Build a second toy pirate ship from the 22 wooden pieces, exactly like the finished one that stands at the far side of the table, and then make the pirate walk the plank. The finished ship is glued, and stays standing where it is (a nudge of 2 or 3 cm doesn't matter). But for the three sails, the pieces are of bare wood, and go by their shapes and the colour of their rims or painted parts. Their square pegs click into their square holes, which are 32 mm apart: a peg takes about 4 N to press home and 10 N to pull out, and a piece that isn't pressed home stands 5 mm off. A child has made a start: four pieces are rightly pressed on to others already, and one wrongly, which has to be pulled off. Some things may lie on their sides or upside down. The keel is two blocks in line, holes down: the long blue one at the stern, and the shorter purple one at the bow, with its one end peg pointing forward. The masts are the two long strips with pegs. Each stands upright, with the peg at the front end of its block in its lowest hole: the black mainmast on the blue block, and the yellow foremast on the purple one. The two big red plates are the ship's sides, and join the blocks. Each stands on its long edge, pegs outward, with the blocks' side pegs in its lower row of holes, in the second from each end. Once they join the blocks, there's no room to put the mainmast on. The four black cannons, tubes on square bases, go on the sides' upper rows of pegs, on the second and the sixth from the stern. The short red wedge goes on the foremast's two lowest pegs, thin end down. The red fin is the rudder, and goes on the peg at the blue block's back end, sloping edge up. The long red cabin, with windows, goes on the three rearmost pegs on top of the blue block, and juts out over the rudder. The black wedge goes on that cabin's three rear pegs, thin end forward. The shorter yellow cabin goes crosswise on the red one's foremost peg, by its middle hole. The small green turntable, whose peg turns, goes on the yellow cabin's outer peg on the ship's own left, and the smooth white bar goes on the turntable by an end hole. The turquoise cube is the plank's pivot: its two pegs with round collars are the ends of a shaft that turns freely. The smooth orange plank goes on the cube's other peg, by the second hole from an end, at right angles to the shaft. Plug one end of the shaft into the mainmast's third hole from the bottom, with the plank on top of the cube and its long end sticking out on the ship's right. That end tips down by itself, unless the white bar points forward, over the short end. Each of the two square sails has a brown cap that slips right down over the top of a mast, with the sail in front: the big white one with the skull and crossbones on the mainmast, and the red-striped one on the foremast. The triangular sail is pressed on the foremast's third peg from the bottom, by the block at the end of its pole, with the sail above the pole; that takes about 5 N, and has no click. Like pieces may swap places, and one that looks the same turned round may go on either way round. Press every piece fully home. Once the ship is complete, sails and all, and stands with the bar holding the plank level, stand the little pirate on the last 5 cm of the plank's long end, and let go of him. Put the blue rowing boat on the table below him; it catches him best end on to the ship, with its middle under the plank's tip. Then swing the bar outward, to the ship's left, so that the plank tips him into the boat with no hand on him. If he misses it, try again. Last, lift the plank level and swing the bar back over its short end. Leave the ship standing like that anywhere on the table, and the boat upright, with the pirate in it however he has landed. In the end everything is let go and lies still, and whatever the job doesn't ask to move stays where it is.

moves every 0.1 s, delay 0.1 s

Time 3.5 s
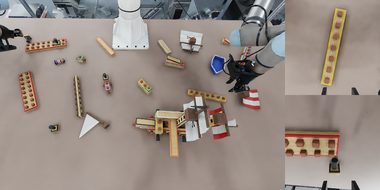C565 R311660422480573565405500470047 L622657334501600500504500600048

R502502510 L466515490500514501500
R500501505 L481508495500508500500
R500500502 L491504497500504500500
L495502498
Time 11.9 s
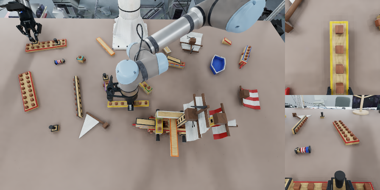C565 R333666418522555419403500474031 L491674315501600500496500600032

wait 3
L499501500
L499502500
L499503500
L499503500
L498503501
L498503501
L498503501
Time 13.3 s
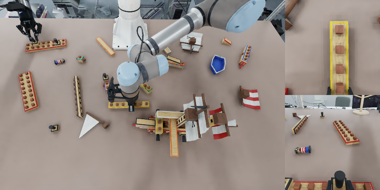C565 R333666418522555419404500474031 L492676315501600500496500600032

L497503501
L497503501
L497503502
L497503502
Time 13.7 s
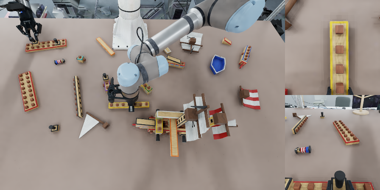C565 R333666418522555419404500474031 L492677315501600500496500600032

L497503502
L497503501
L497503501
L497503501
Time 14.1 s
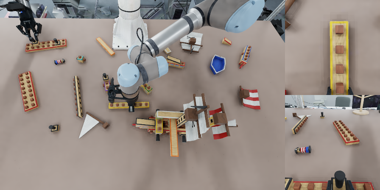C565 R333666418522555419404500474031 L492678315501600500496500600032

L497503501
L497503501
L497504501
L497504501
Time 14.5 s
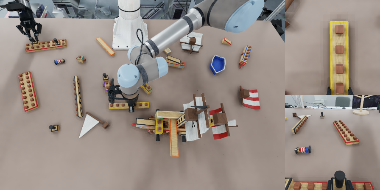C565 R333666418522555419404500474031 L492679315501600500496500600032

L497503501
L497502502
L497501502
L500500500
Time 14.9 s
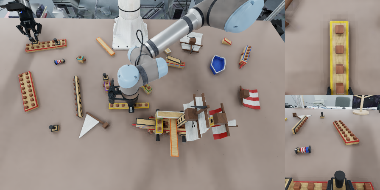C565 R333666418522555419404500474031 L492679315501600500496500600032

hold
L500499500
L501498501
L501497501
L501497501
L501498500
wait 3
R500500497
R501501493
R502501490500501500490
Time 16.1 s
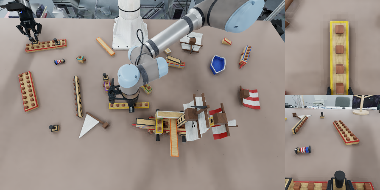C565 R332666418522555419403500474031 L492679315501600500496500600032

R502502488
R502501489
R502502492
R501503495
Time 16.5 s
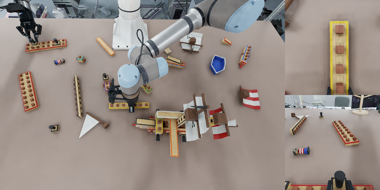C565 R333667415521555419403500475031 L492679315501600500496500600032

R501505497
R501506498
R500506499
R500506500
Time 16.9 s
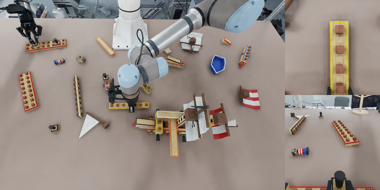C565 R333668414521555419403500475031 L492679315501600500496500600032

R500505500
R500505500
R500504500
R501503500
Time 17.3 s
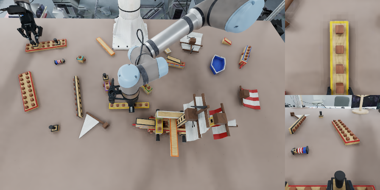C565 R333669414521555419403500475031 L492679315501600500496500600032

R501503501
R500500500
hold
R500499500
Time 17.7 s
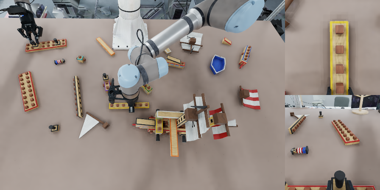C565 R333669414521554419403499475031 L492679315501600500496500600032

R500498500
R500498500
R500498500
hold
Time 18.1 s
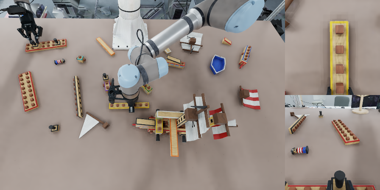C565 R333669414521555419403500475031 L492679315501600500496500600032

hold
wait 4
R501500501499500500490
hold
R502500502
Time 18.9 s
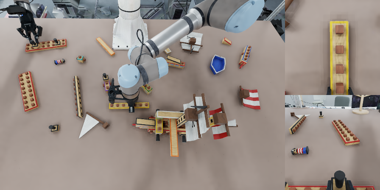C565 R333668414521555419403500475031 L492679315501600500496500600032

R501501501
R501501500
hold
R500500499
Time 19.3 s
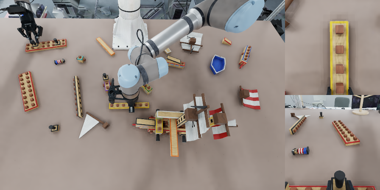C565 R333668414521554419403500475031 L492679315501600500496500600032

R499500499
R498500499
R498500500
R498500501
R498500501
R499500502
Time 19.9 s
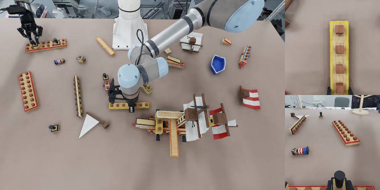C565 R333668414521554419403500475031 L492679315501600500496500600032

R500500501
R501500500
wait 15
R500499499
hold
hold
R500500499
hold
R500502499
R500502499
R500503499
R500503500
R500503500
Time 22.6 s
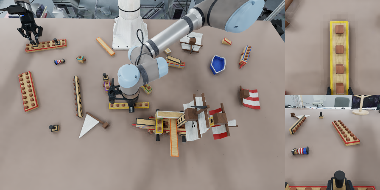C565 R333668414521554419403500475031 L492679315501600500496500600032

R500502501
R500502501
R500502501
R500503501
R500504501
R500500500
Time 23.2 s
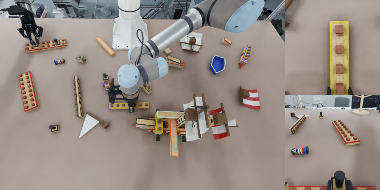C565 R333669414521554418403499475031 L492679315501600500496500600032

hold
R500499500
R500497500
R500498500
R500498500
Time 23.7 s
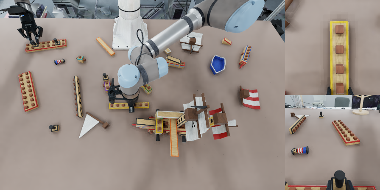C565 R333669414521554419403500475031 L492679315501600500496500600032

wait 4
R500500501
R500500501499500500490
R500500502
R500501502
R500502502
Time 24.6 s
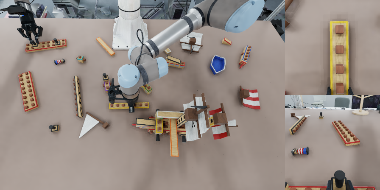C565 R333668414521554418403499475031 L492679315501600500496500600032

R500502501
R500502501
R500503501
R500503501
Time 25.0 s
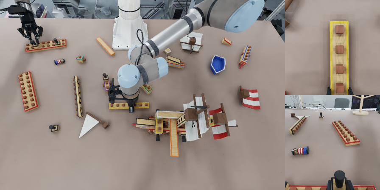C565 R333669414521553418403499475031 L492679315501600500496500600032

R500503500
R500502500
R500502500
R500500500
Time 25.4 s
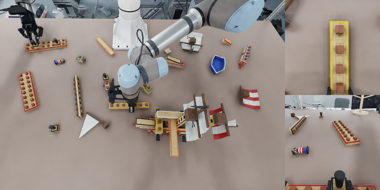C565 R333669414521553418403499475031 L492679315501600500496500600032

hold
R500499500
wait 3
R499499500
R498500500
R498500501
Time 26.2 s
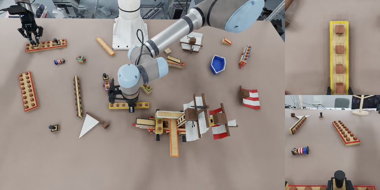C565 R333669414521553418403499475031 L492679315501600500496500600032

R499500501
R500500502
R502500502
R503500501
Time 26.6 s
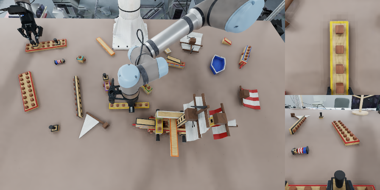C565 R333669415521553418403499475031 L492679315501600500496500600032

R503500501
R503501499
R502501498
R501501498
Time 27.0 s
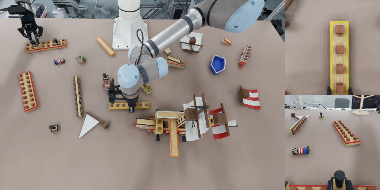C565 R333669414521553418403499475031 L492679315501600500496500600032

R500501498
R498500498
R497500499
R497500499
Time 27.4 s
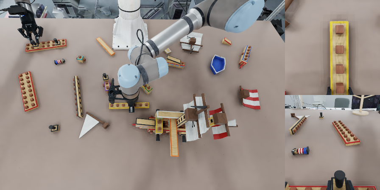C565 R333669414521553418403499475031 L492679315501600500496500600032

R498500501
R498500502
R498501502
R499501502
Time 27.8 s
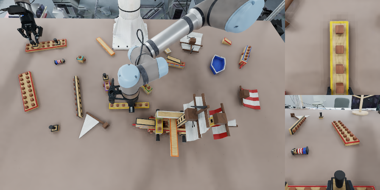C565 R333669414521554418403499475031 L492679315501600500496500600032

R500501503
R501501503
R502501503
R503501502
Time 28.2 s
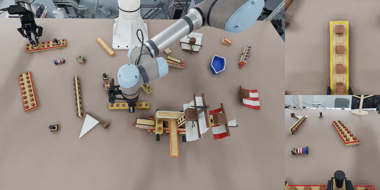C565 R333669415521553418403499475031 L492679315501600500496500600032

R503500501
R502500500
R501500499
hold
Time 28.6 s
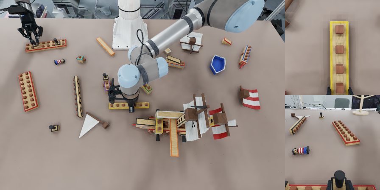C565 R333669415521553418403499475031 L492679315501600500496500600032

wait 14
R500499500
hold
R499499499
R499499499500499499490
hold
R499500499
R500501499
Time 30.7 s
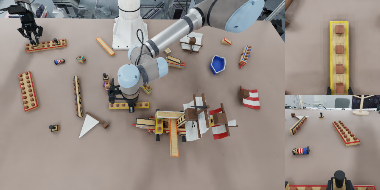C565 R333668415522553418403500474031 L492679315501600500496500600032

R500502499
R500502499
R500502500
R500502500
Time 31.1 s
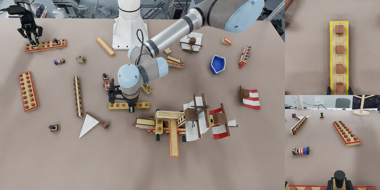C565 R333669414522553418404500474031 L492679315501600500496500600032

R500502501
R500502501
R500503501
R500503501
R500500500
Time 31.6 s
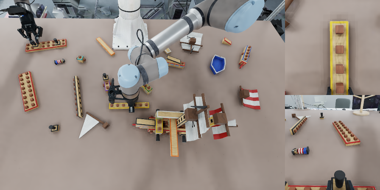C565 R333669414522553418404500474031 L492679315501600500496500600032

hold
R500499500
R500498500
R500498500
R500498500
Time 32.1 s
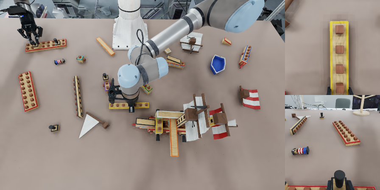C565 R333669414522553418404500474031 L492679315501600500496500600032

R500498500
hold
hold
hold
